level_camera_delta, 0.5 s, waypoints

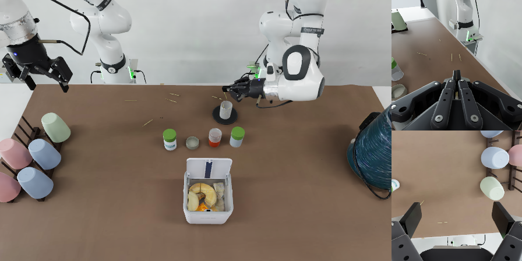R -383 518 512, 0 100 -1, -100 0 8, 88. L 135 730 742, -82 42 39, 43 0 91, 3. Camera 889, 2 81 59, 100 -2 0

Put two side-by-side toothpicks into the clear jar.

L509543496500500500497
